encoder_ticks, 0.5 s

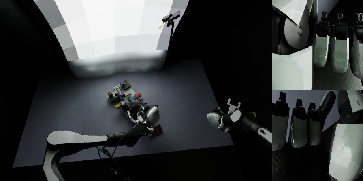R joints -64 -20 55 -113 30 -27, 321 -516 176, -27 -80 -54, -18 -50 84, 9, tips 51 91 63, 56 59 68, 21 75 0, 32 74 -16, 44 72 -32. L joints 26 -90 51 -85 -38 -152, 414 -56 115, 31 16 -94, 45 -89 0, 4, tips 37 -87 64, 38 -60 70, 15 -76 5, 31 -74 -7, 46 -73 -20. Camera 135 9 953, 45 -5 -89, -11 -99 0
1318,1818,2669,760,2384,1736,9,51,91,63,56,59,68,21,75,0,32,74,-16,44,72,-32,2345,1025,2625,1083,1618,324,4,37,-87,64,38,-60,70,15,-76,5,31,-74,-7,46,-73,-20

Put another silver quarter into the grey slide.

1315,1818,2672,760,2382,1737,7,51,91,63,56,59,68,21,75,0,32,74,-16,44,72,-32,2368,1022,2666,1128,1633,280,0,37,-87,64,38,-60,70,16,-76,5,30,-74,-7,46,-73,-20
